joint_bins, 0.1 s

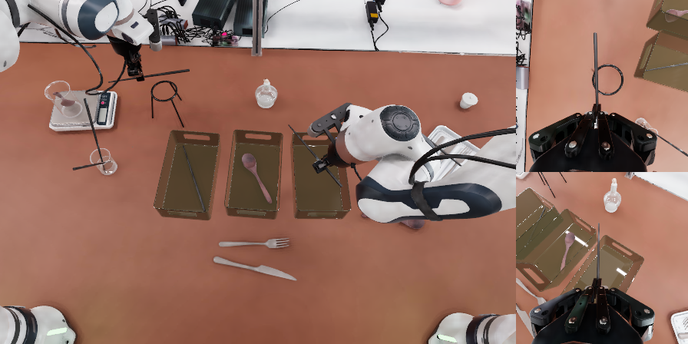R joints 20 7 16 -143 -13 169 13, 439 -184 140, 28 19 -94, 57 -82 1, 6. L joints -2 39 -19 -80 13 116 55, 697 349 172, 0 0 -100, -98 -22 0, 5. Camera -5 5 961, 45 -1 -89, 1 -100 2

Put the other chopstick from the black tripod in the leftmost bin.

134 132 126 134 123 124 138 1 128 128 128 128 128 128 128 1
